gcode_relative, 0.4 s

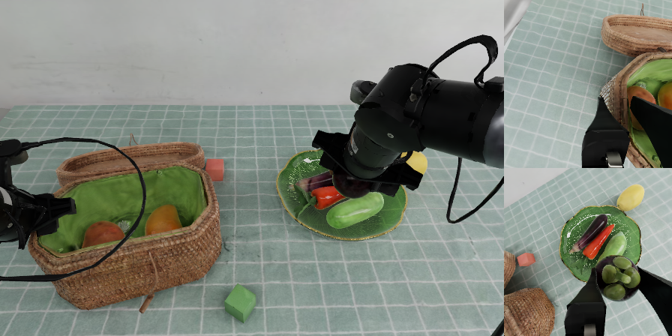R 391 -134 159, 50 -12 -86, -46 -88 -15, 59. L 332 336 118, 52 16 -84, 28 -96 0, 40. Camera 16 33 517, 74 -2 -68, -2 -100 1

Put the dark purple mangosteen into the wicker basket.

T1 G91 G1 X-4.2 Y56.4 Z12.4 A1.1 B-2.3 C9.5 S48.3
T2 G91 G1 X28.5 Y10.3 Z26.7 A-9.8 B-3.3 C-1.6 S93.6
